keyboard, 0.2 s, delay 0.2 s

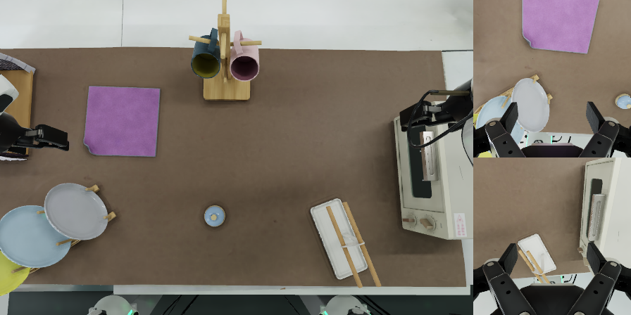R 387 518 119, 8 99 -8, 100 -8 -4, 87. L -398 555 81, 2 100 -9, 100 -1 7, 88. Camera 875, 1 99 11, 100 -1 0

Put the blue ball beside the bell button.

R> a22 f14 s9 q1
